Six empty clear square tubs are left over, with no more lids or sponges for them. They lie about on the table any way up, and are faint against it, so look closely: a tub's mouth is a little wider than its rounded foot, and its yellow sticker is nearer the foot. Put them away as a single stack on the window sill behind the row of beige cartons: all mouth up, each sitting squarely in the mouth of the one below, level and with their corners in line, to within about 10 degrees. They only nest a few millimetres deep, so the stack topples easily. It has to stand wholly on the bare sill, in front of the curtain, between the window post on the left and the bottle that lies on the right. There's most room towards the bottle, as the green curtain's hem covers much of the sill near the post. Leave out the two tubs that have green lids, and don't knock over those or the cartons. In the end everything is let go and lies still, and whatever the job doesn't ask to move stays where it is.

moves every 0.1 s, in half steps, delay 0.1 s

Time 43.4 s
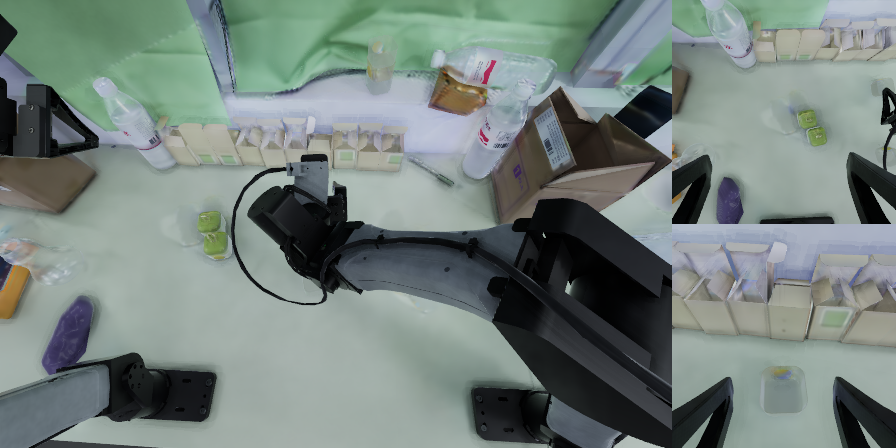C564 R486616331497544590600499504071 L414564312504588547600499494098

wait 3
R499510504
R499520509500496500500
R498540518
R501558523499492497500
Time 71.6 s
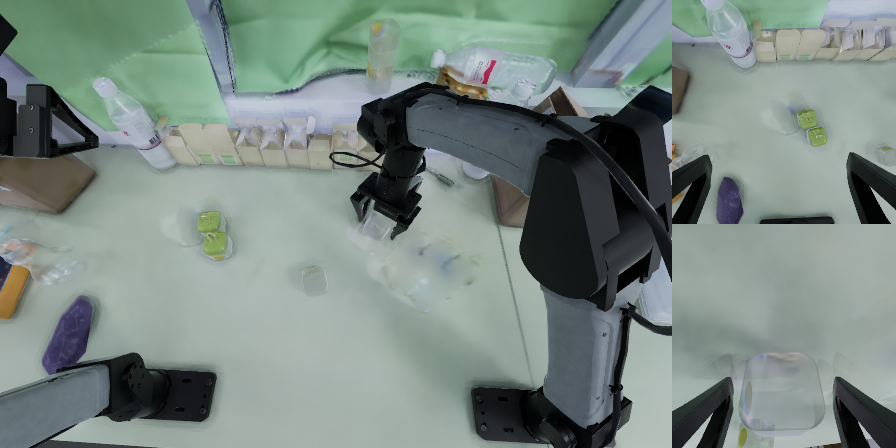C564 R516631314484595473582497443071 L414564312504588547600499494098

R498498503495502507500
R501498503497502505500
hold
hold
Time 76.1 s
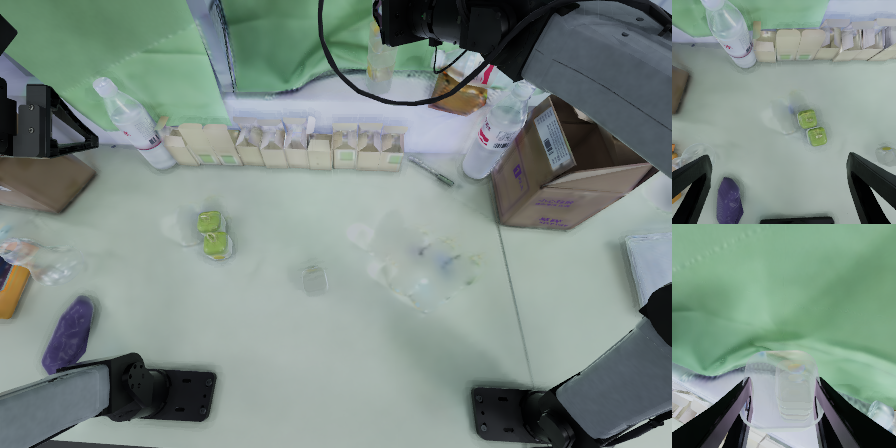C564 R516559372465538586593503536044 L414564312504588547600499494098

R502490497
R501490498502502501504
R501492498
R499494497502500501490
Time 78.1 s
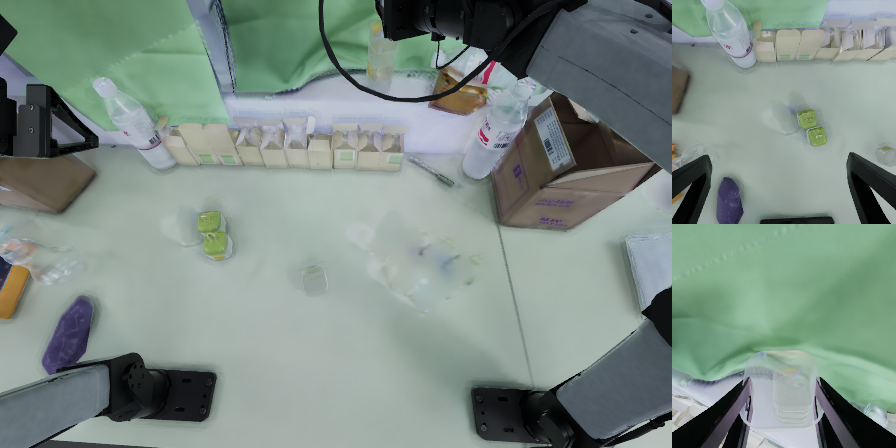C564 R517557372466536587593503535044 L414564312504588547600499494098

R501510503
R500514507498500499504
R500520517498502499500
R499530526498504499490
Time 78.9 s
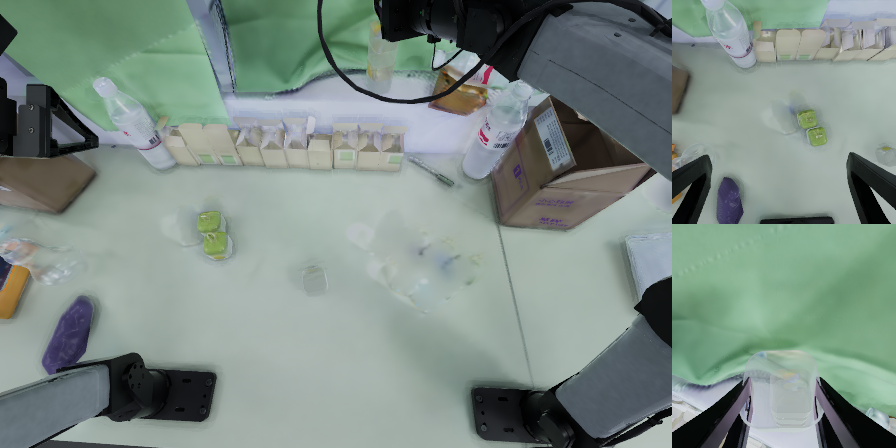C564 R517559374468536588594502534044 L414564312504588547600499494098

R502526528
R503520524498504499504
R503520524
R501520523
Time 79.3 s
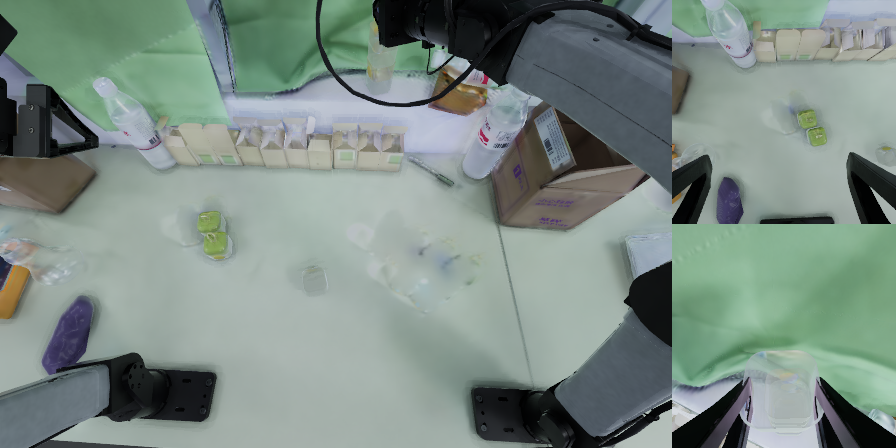C564 R517561376469536588594501533044 L414564312504588547600499494098

R501520523498504499490
R501520523
R502520518496502499504
R502510511
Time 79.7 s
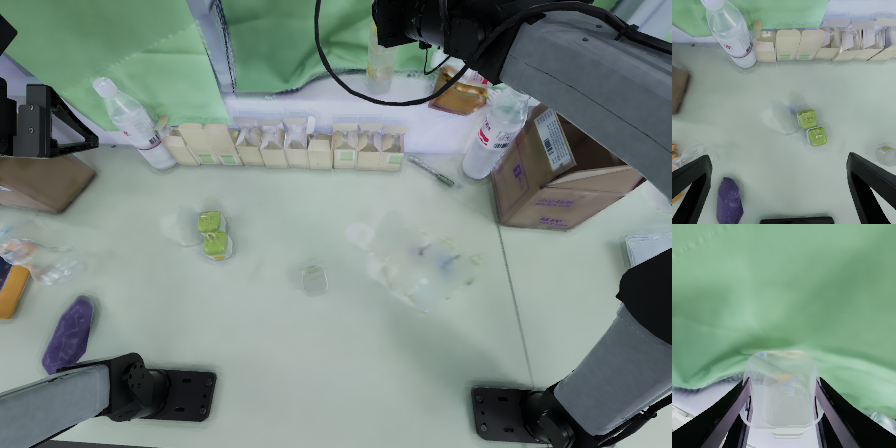C564 R517563378470537588595501532044 L414564312504588547600499494098

R502500504499500502490
hold
R498500499500500500504
hold
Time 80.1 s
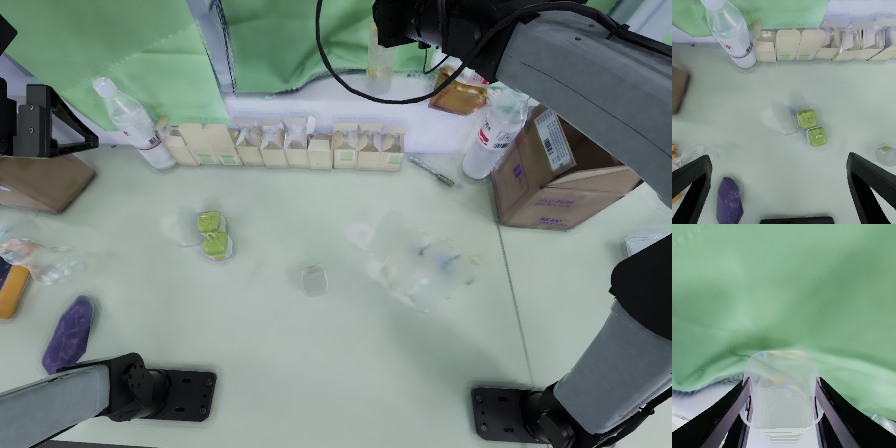C564 R517563379471537588595501531044 L414564312504588547600499494098

R497512501497500501490
R497522505496500499490
R497526505496500499504
R495528507
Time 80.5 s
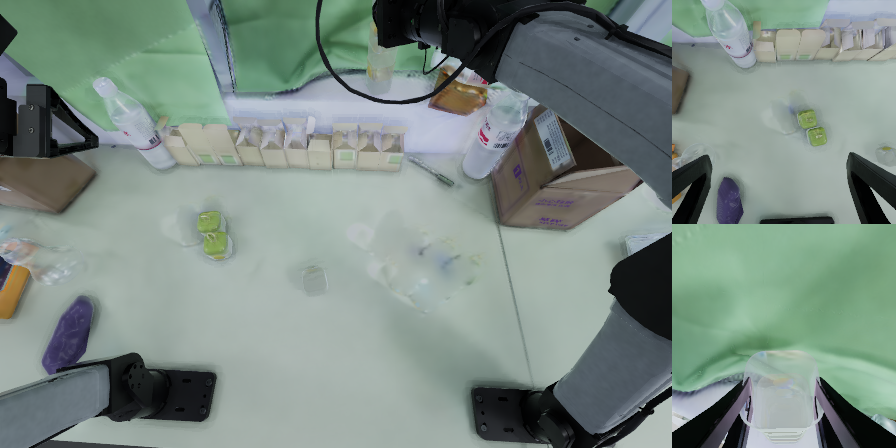C564 R517564379471538588595502531044 L414564312504588547600499494098

R498520503497500498490
R497514501
R497510501498500499504
R497510501
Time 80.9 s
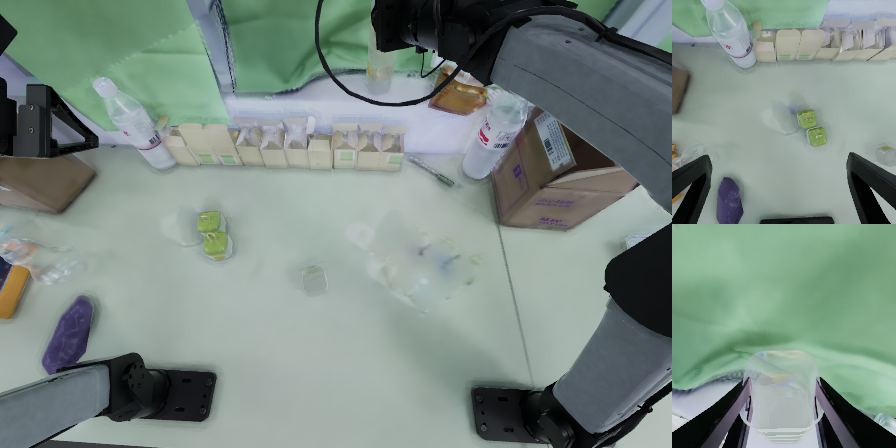C564 R517566379471539588595502531044 L414564312504588547600499494098

R499510502498500499490
R497510501
R497510501498500499504
R498506499
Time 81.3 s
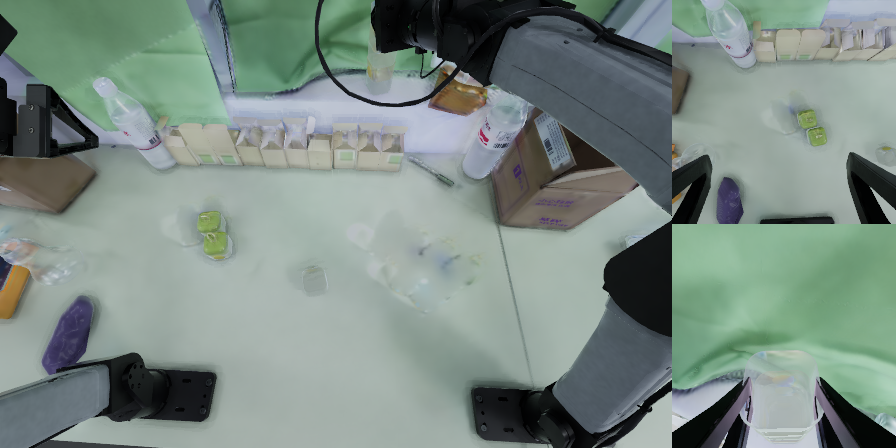C564 R517567380471539587595501531044 L414564312504588547600499494098

R498504499498500499490
R498504499
R498502499500500500504
hold
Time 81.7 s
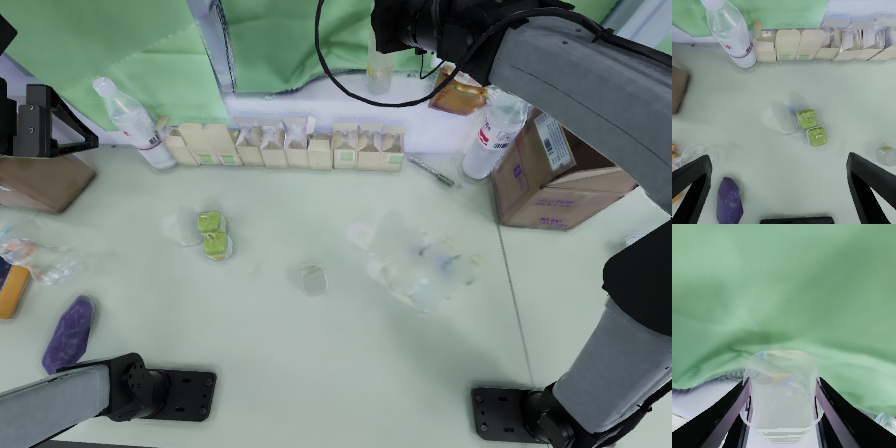C564 R517567380471539587595501531044 L414564312504588547600499494098

R498504499500500500490
hold
R500504500500500500504
hold
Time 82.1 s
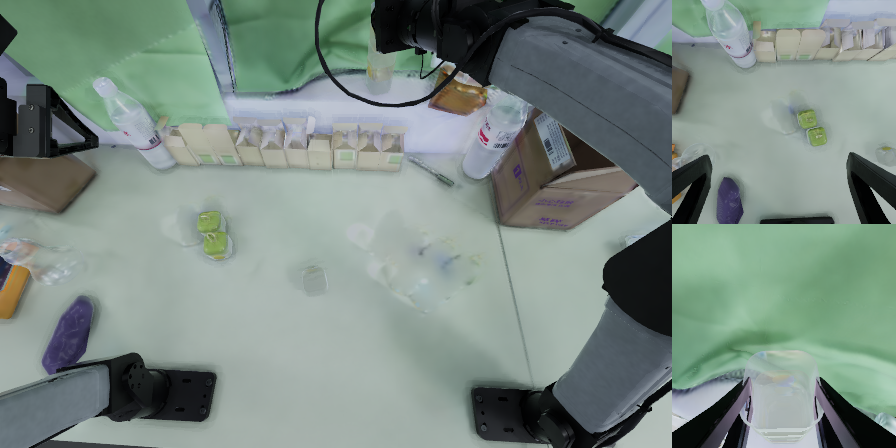C564 R517567380471539587595501531044 L414564312504588547600499494098

R500504500500498500490
hold
R498506499498498499504
R498506499
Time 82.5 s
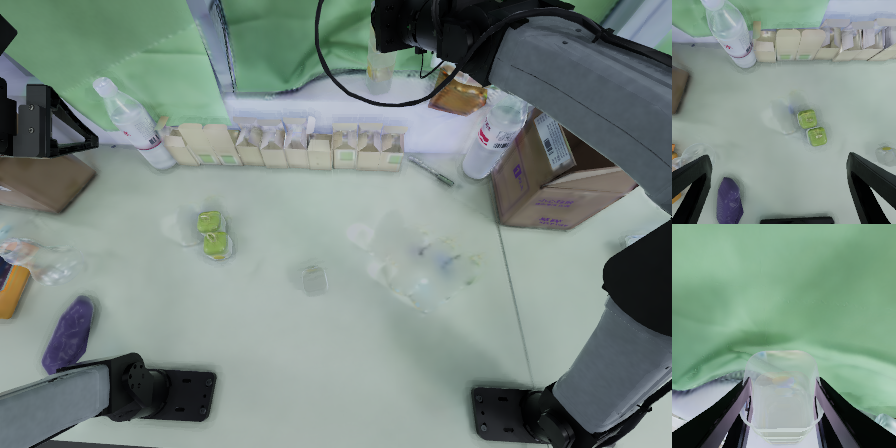C564 R517566380471539588595501531044 L414564312504588547600499494098

R498506499498498499490
R498506499498498499527 L512510496496498499474
R498506499498498499528 L524520493490498500474
R498504499498500499516 L558550482476494500487
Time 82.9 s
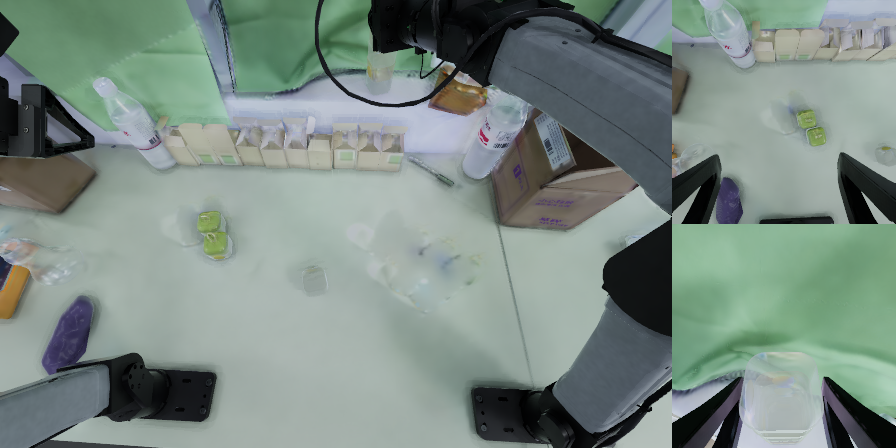C564 R517567380471539588595501531063 L415564312504588547600499494079

R500504500 L582576472464488502500
R503500488 L601600462452480503500
R506492477 L605610460448474505500
R517476446 L608616462445468506500
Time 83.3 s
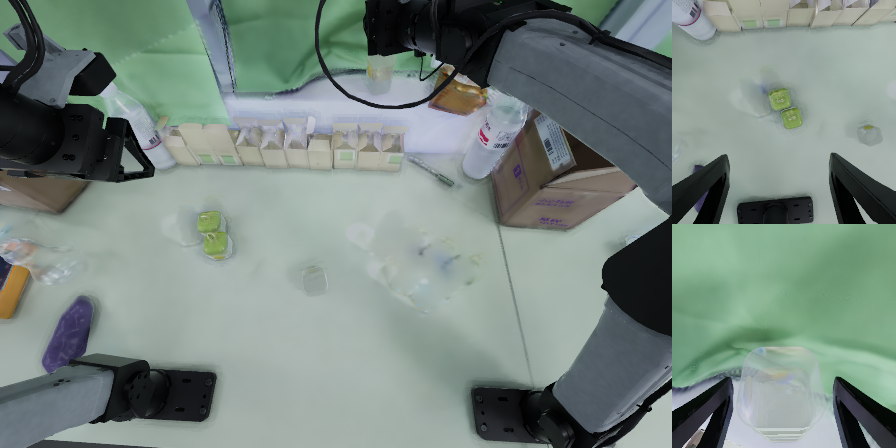C564 R517571379472542586595501531071 L435578306505597525600497491072

R528442420506500502500 L612614460447466507500
R534404400513500506500 L613612459445466506500
R535382396517500507500 L617612456446468504500
R526400416515500506500 L624612454444470500500
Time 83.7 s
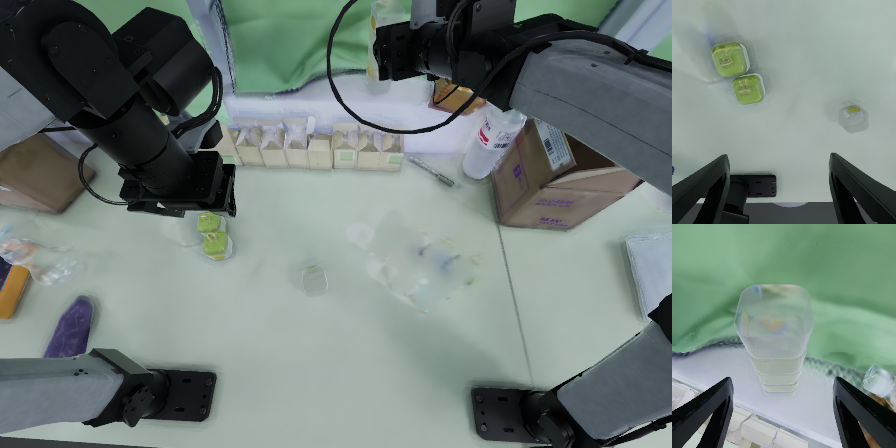C564 R522571368472545585595501531071 L452594301500600500600500499072

R516430438511500505500 L630612451445472496500
R506460463508500503500 L628604452446474494500
R501474477 L624592454448474494500
R500470483 L599564466461478493500
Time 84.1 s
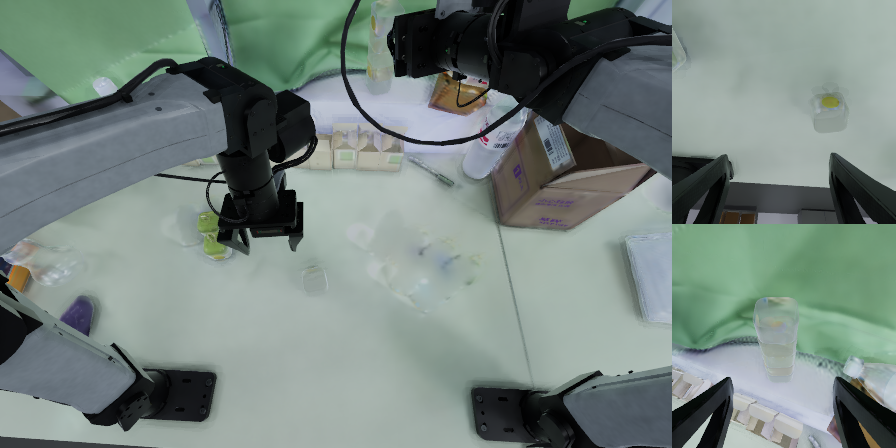C564 R525564361471542586595501531071 L471613293499596471600504508072

R500462483508500503500 L577538480472482491500
R500460483508500503500 L547512488486488493500
R500464486508502503500 L529502496493492493500
R501476491 L520500499496494495500
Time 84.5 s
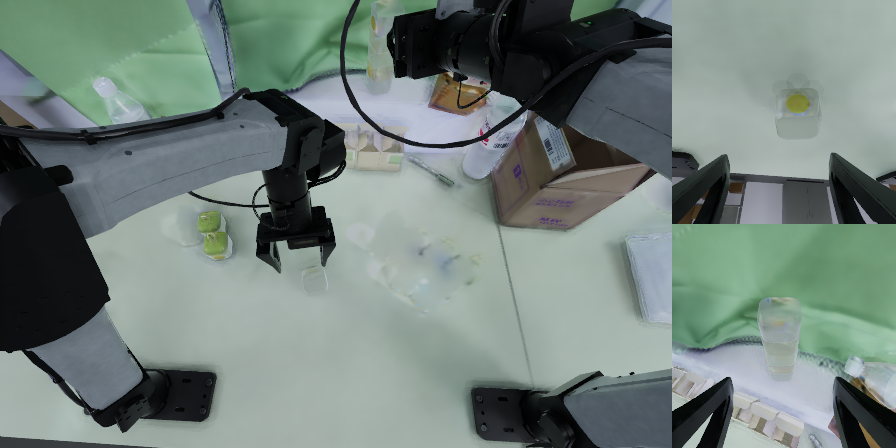C564 R524562359471541587595501531071 L481620290503591459599503515072

R502492497 L516500501
L513500502
L513502502
L509504501
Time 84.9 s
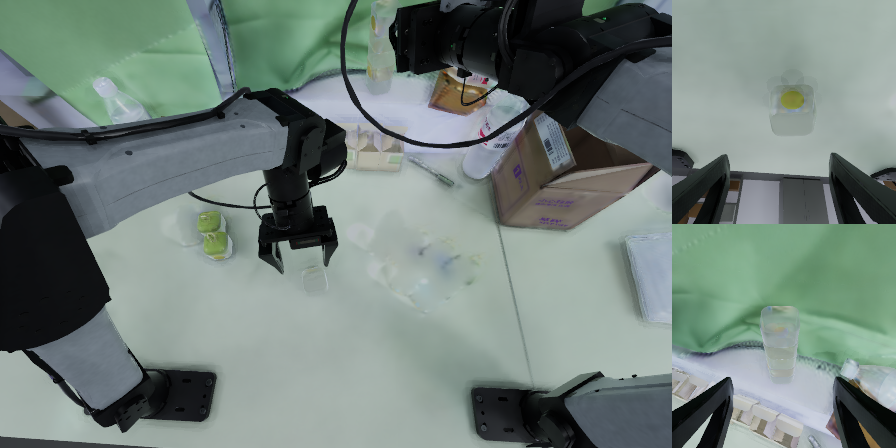C564 R525559358471539588595501531071 L482620289505591458599502517072

L506504499
hold
hold
hold
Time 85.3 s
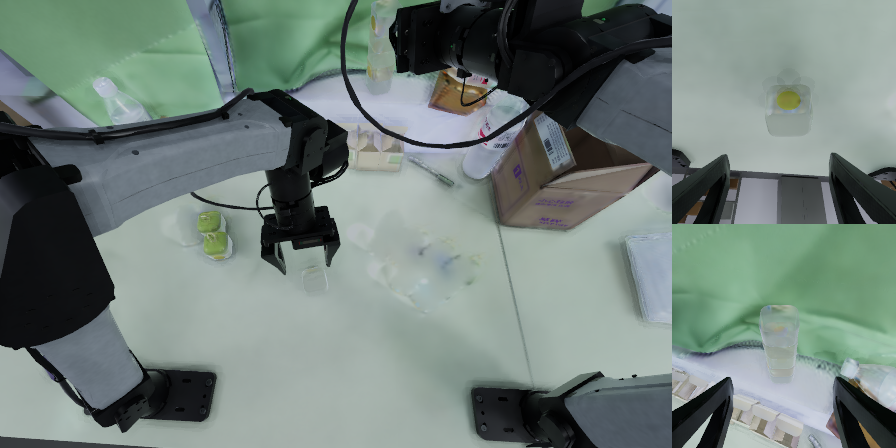C564 R525559358472539588595501530071 L483620289506590457598502517072

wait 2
L502510497
L506522495
L507540486499496502500
L505558475497494505500
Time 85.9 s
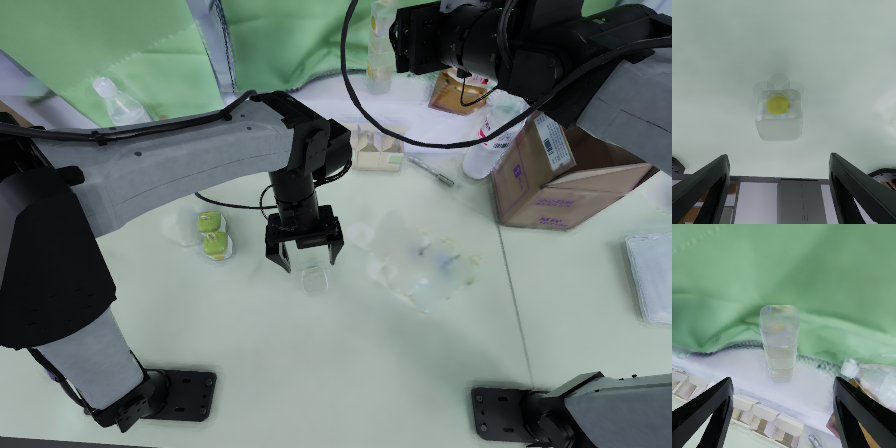C564 R525560358472539588595501530071 L485622290508591460598499517072

L497562469493494507500
L491560470492494509500
L487548477493496507500
L486542478493498507500
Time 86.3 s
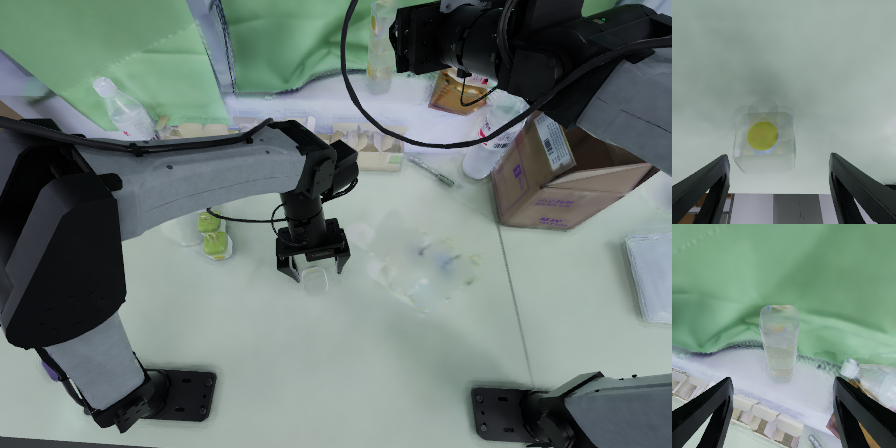C564 R525559358472539588595501530071 L488631288509591460598499520072

L486528481494498505500
L485518483494498505500
L484510484494500505500
L486508485495500504500
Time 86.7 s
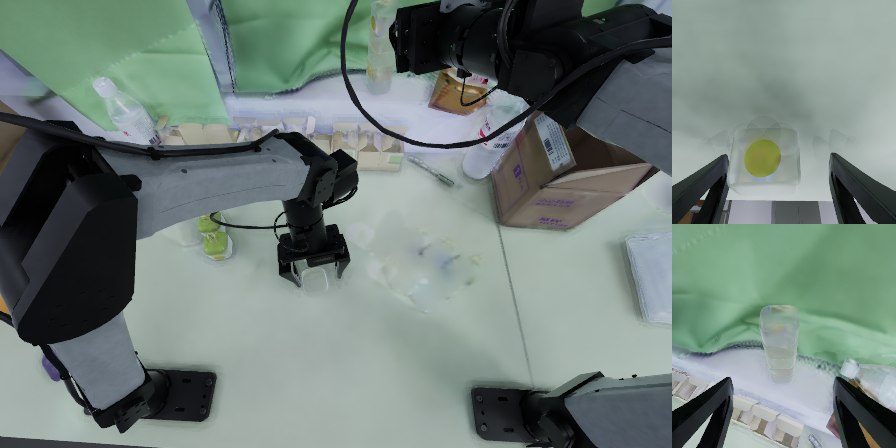C564 R525559358472539588595501530071 L488634288509591460598500520072

L487510487
L487510487495500504500
L490506490
L495502494
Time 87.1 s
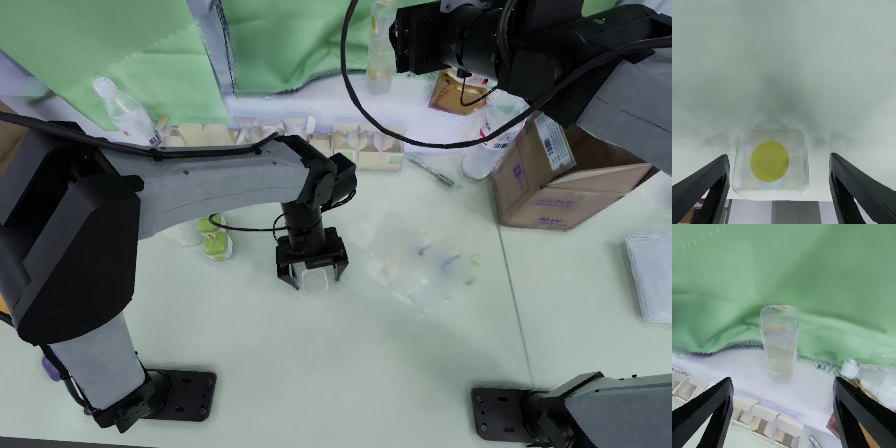C564 R525559358472539588595501530071 L486635286508591458598501520072

L497502498
hold
hold
hold
L498500499500500500465
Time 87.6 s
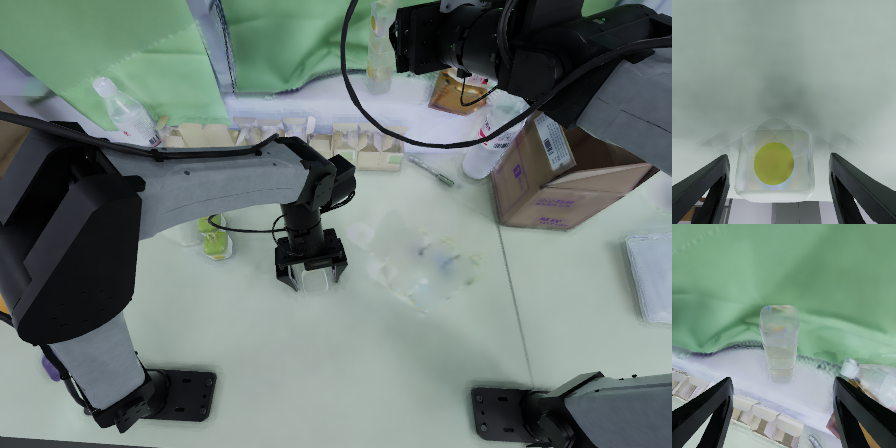C564 R525559358472539588595501530071 L486635286507590458598502520072

L499500502500500500465
L500500500500500500484
L501500503500500500494
L501500503500500500494
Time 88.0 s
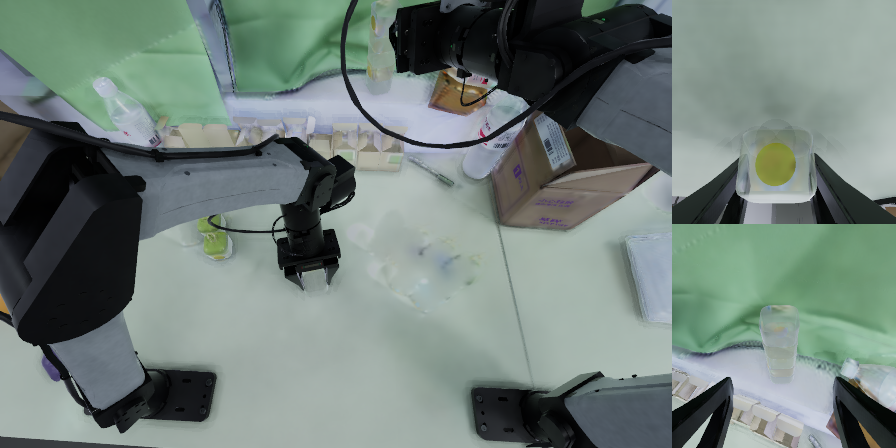C564 R525559358472539588595501530071 L486635286507590458598502520044

L501500503500500500494
L502482501503500499504
L502464501
L506454509524500504500
L514444519549502507500
L520448528575504508500
L512460532587500514500
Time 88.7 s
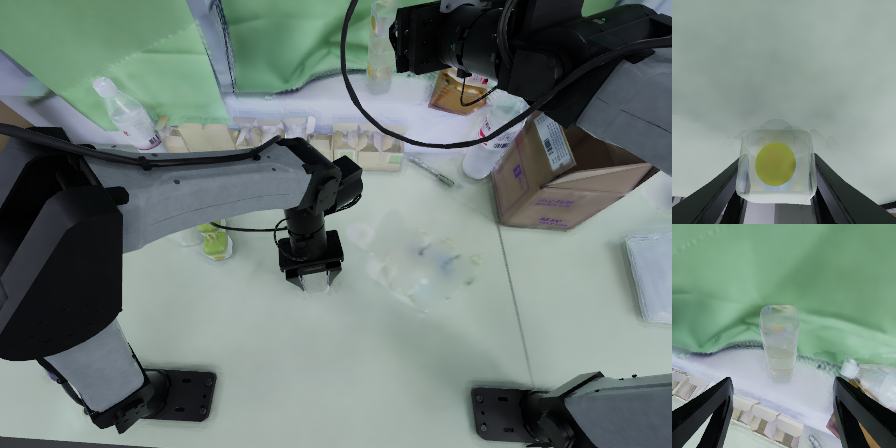C564 R525559358472539588595501530071 L488632285505594467598501518044

L497478532592496522500
L490486536594492526500
L488480543598490523500
L489472551602490521500
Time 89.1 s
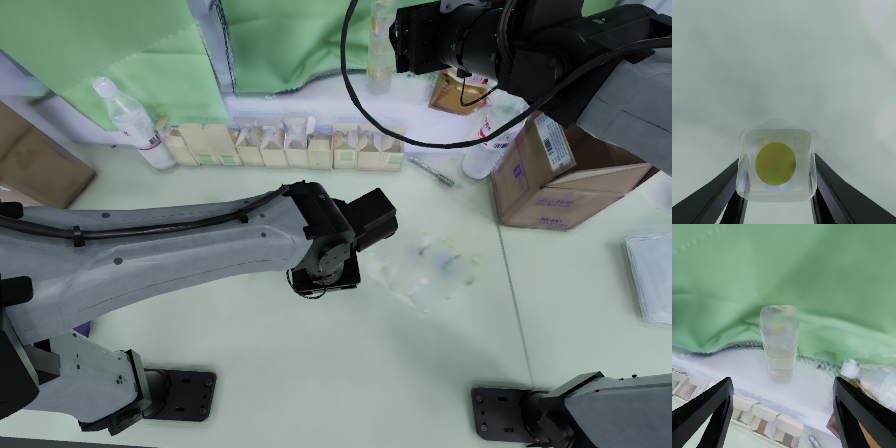C564 R525559358472539588595501530071 L492632287498600509599501513044

L492464555604490518500
L492460555606492515500
L494458554607492513500
L492460550608492516500
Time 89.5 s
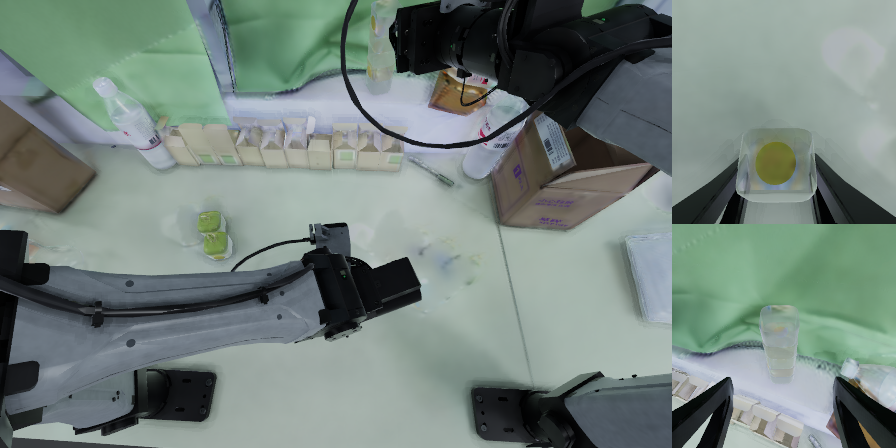C564 R525559358472539588595501530071 L494631291493584553599501512044

L491468545598492516500
L490470539591494516500
L490476532570494511500
L491484523552496509500
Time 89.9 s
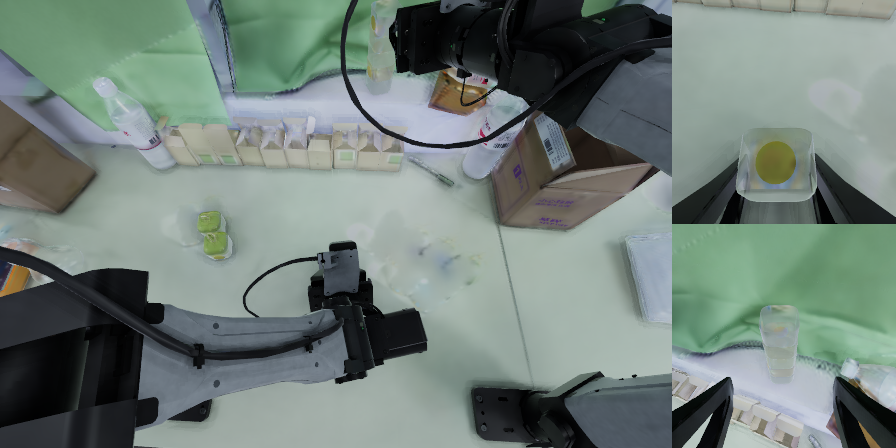C564 R525559358472539588595501530071 L495632297487551585599503513044

L491492516534496504500
L493500510523498501500
L494498505515498503500
L492498502511500505500
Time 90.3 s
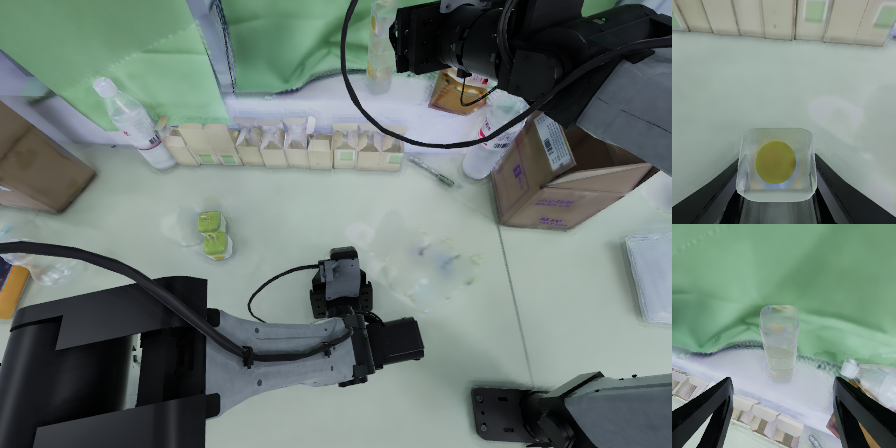C564 R525559358472539588595501530071 L495632299486541590599501514044

L494496501508500503500
L493496500507500505500
L493498500505500503500
L494498501505500503500
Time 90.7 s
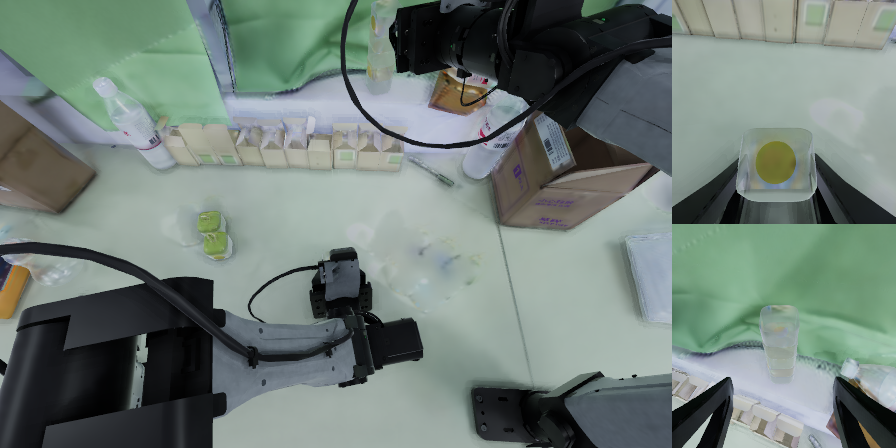C564 R525559358472539588595501530071 L495632299486540591599501515044

L494496501505500503500
L497496501
hold
hold
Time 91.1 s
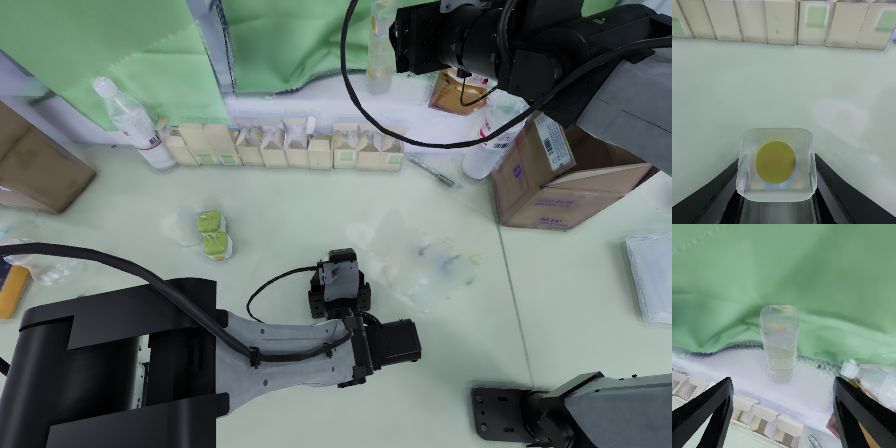C564 R525559358472539588595501530071 L494632299486539591599502515044

hold
hold
L500498500503500499528
L500498500503500499528
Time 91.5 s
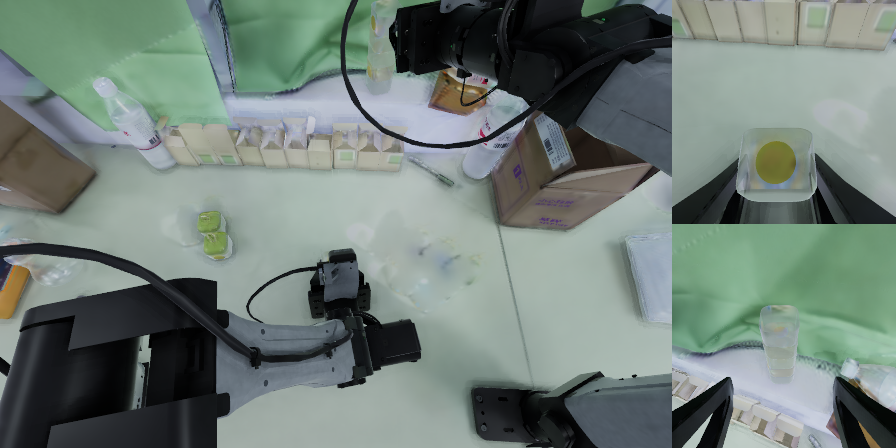C564 R525559358472539588595501530071 L494632299486538591599503514056

L500498500501500498515
hold
hold
hold
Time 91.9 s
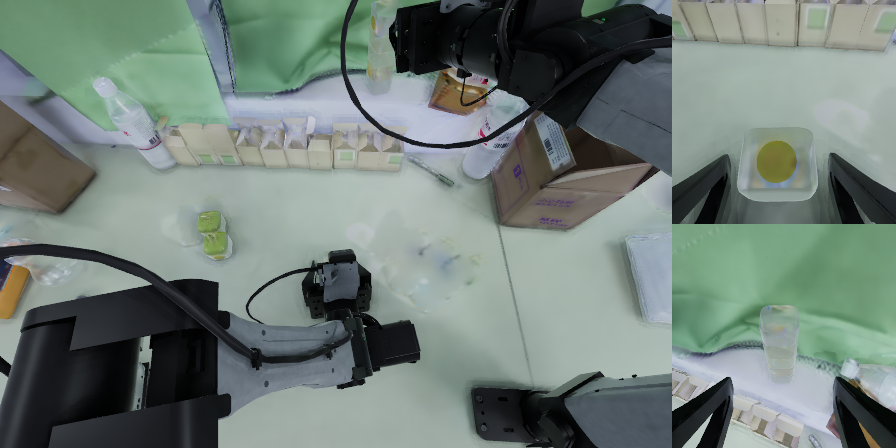C564 R525559358472539588595501530071 L494632299486538592599503514071

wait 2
R494510491492500497500 L502484494
R489522480486500495500 L503470488
R476548454470504491500 L497430479497500498500
R466562436458510491500 L499390473497500491500
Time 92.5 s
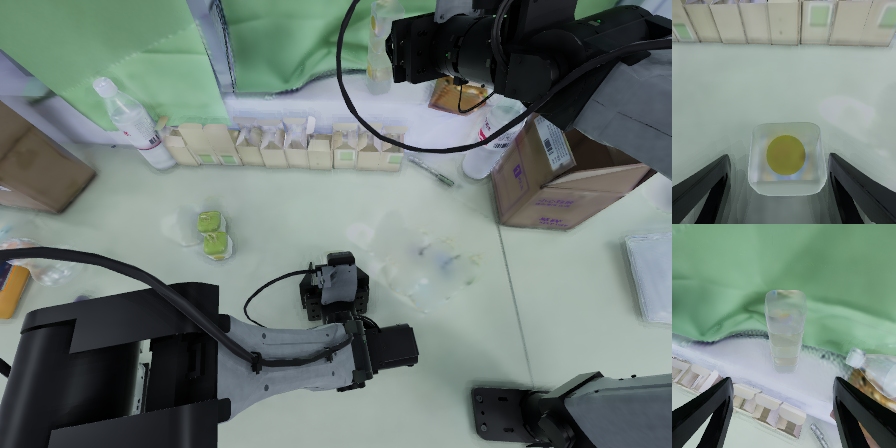C564 R523564355472547584595500532071 L492631297484538591599508514071

R456572419449514487500 L467372492487500477500
R452572418446518487500 L430380510476500471500
R450582417443522488500 L383404522465502483500
R448586416442524489500 L366424529459506496500
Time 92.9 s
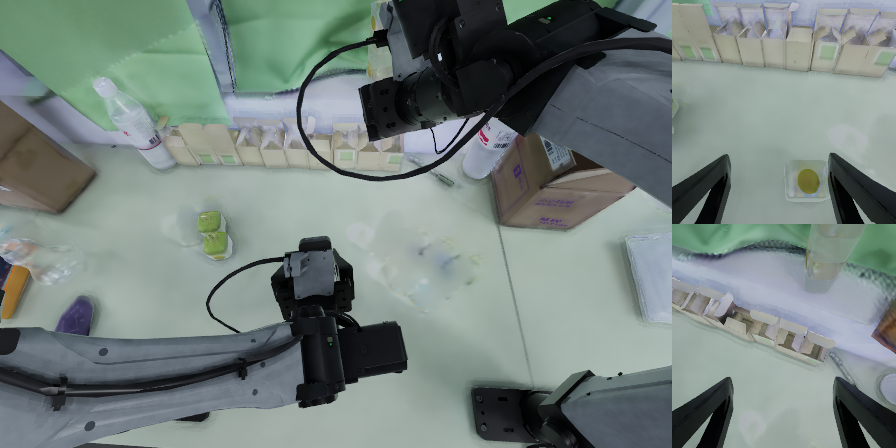C564 R515581337481577561595499531071 L483612296487543589599500515071

R444590416441524491500 L365440527454512503500
R442590414441524491500 L365448524453518504500
R436594410437524493500 L366460519451524508500
R432598405433524495500 L369466517449528507500
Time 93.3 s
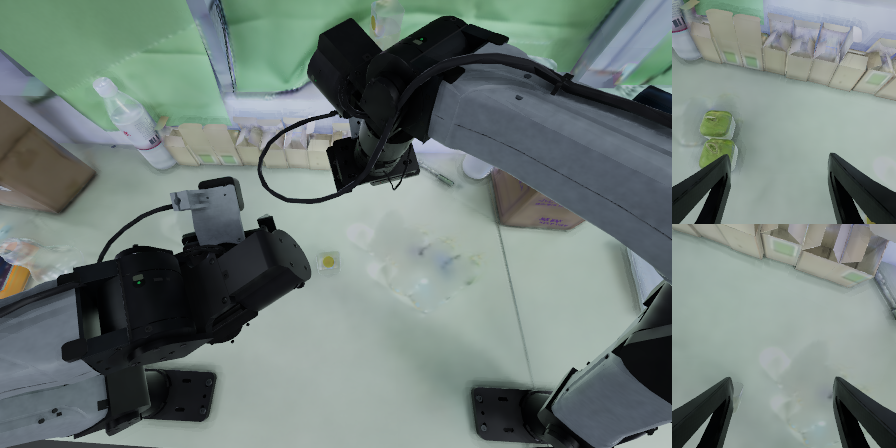C564 R507601317499597524597496523071 L453597304485561578598496521071

R432592408436522498500 L375474516449532504500
R434586412438522499500 L384468520449538497500
R447560432453518502500 L405460522458542491500
R458540452466514503500 L421458523465546488500
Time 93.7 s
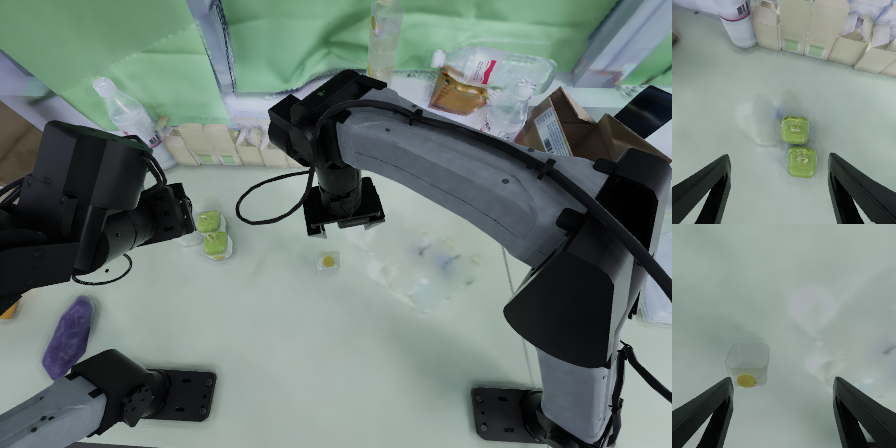C564 R498617303505599490599496516071 L423594308481580557597505525071

R473514476482510505500 L458466522475546487500
R481500492492508504500 L482470519486540488500
R488496499498504503500 L508474513498534489500
R493496500 L516474509504524491500
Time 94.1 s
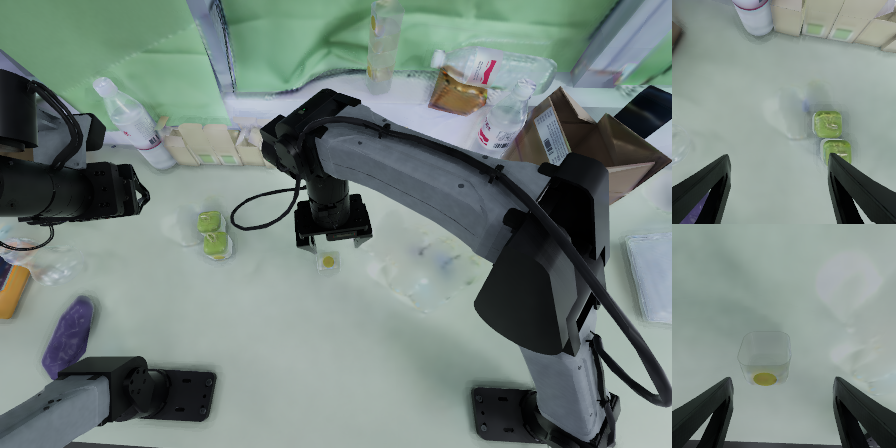C564 R495619300504599483599499513071 L414593310490588546599505513071

R494498501 L517476507505518493500
R494498501 L514476507505512493500
R497498501 L511478505505508493500
L511478505505508493500
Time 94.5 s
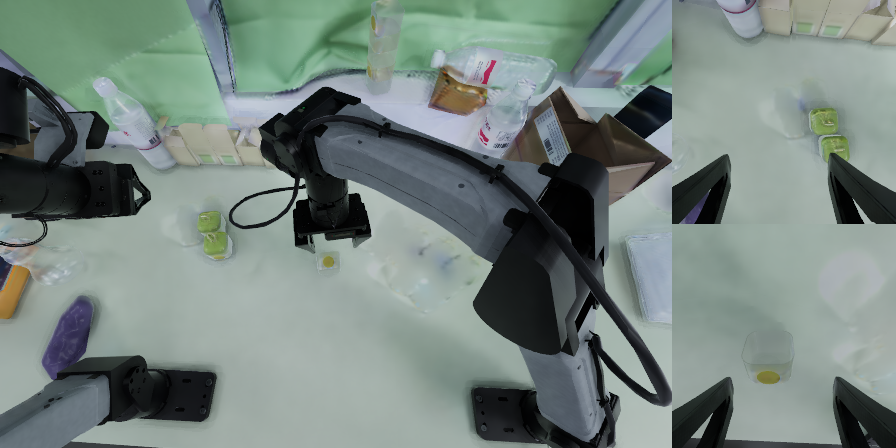C564 R495619300503599483599499513071 L415593310493588546600504508071

L509482504505506493500
L506488502503504495500
L503494499
hold
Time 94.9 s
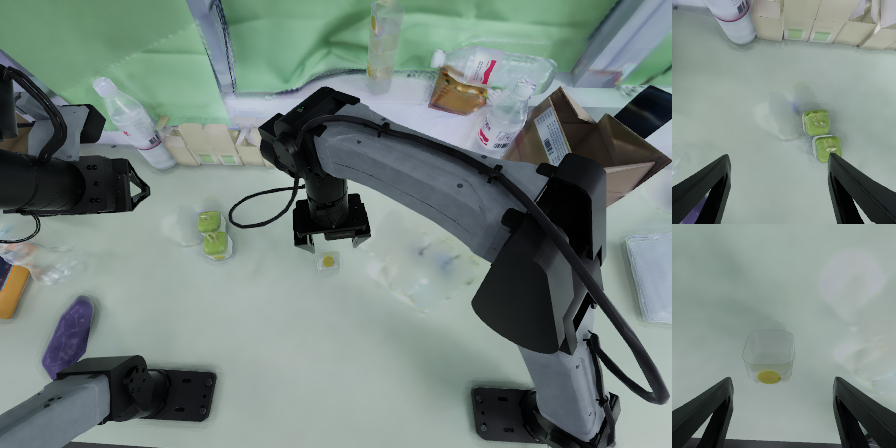C564 R495619300503598483599499512071 L416590311497588548600501506071

hold
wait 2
R494510498500502500500
R489520495
R485536490498504499500
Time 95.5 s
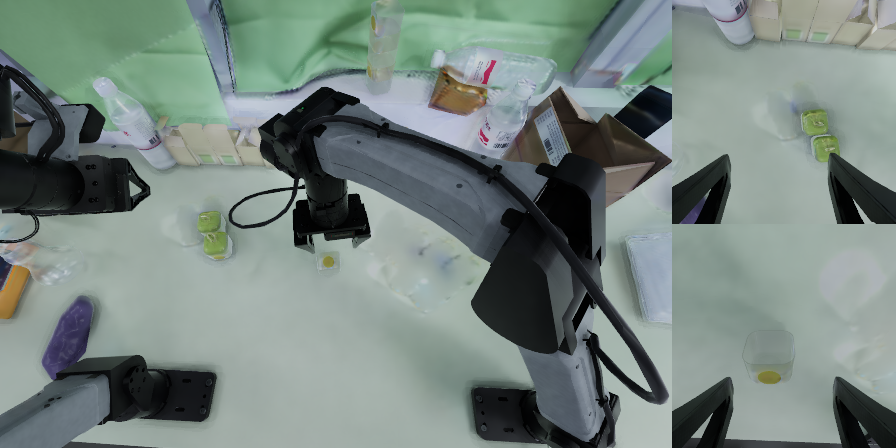C564 R495619300503598483599499512071 L417590311497588548600500505071

R485550487
R494560484497504498500
R504564483495504497500
R510554485496504495500
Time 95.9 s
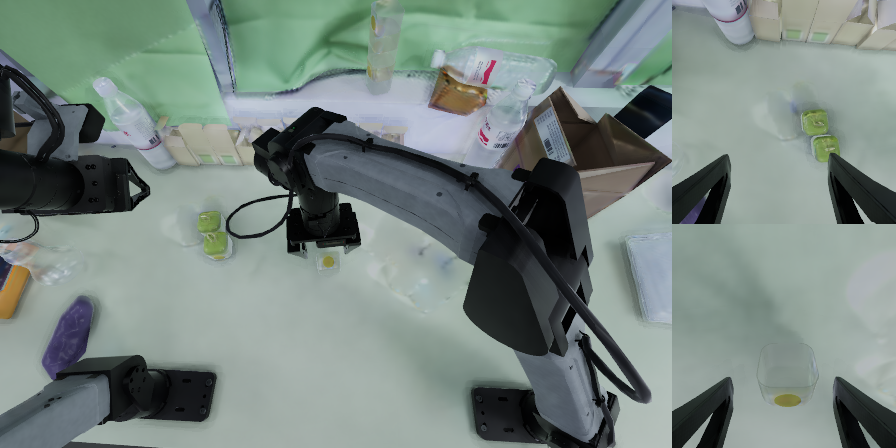C564 R491626299501599484599501511071 L417590311497588548600500505071

R511546488496502495500
R510532490496500495500
R510524492
R510516492
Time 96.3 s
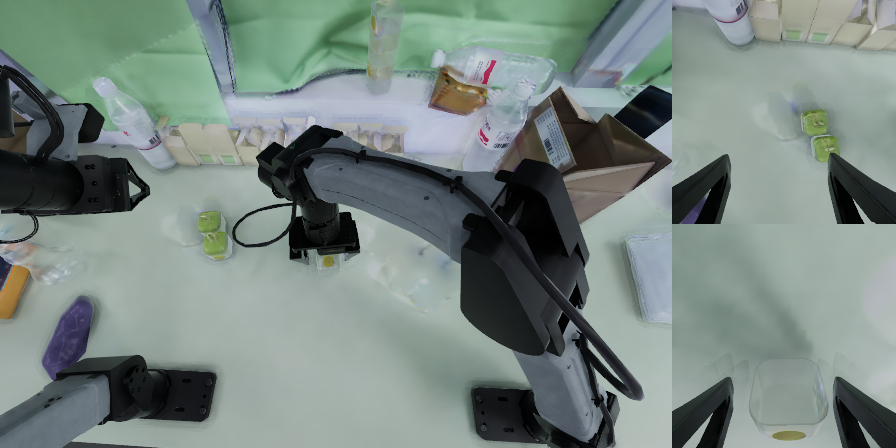C564 R491631298502599483600500510071 L417590311497587548600500505071

R509514494
R509514494
R509514494
R506510495
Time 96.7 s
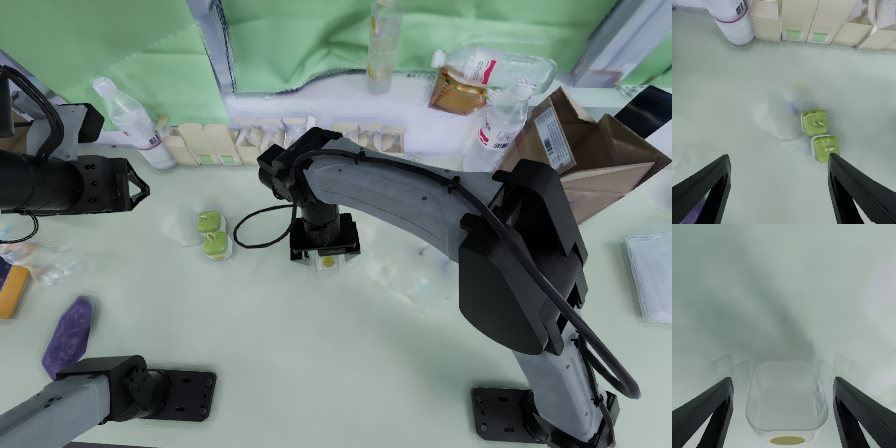C564 R492632298503598482599499510071 L417590311497587548600500505071

R504506498
hold
hold
hold
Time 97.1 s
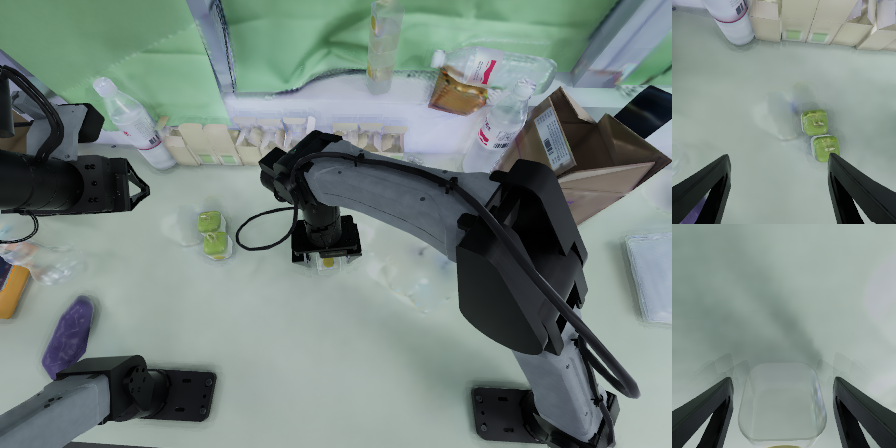C564 R492632297503598482599498510071 L417590311497587548600500505071

hold
R500500500500500500466
R500500500500500500466
R500500500500500500485
R500500500500500500493
